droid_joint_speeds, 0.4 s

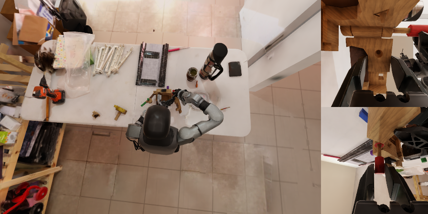R joints -88 -74 72 -20 -85 -39 8, 304 -64 158, 42 49 -77, -75 66 0, 16. L joints -15 12 -24 1 -96 29 -5, 260 -72 95, 57 -82 1, 0 1 100, 40. Camera -8 -13 1044, 21 3 -98, 12 -99 -1

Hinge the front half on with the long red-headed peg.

[0.04, 0.02, 0.02, 0.01, -0.04, 0.04, 0.00, 0.87, 0.00, 0.00, 0.00, 0.00, 0.00, 0.00, 0.00, 0.69]
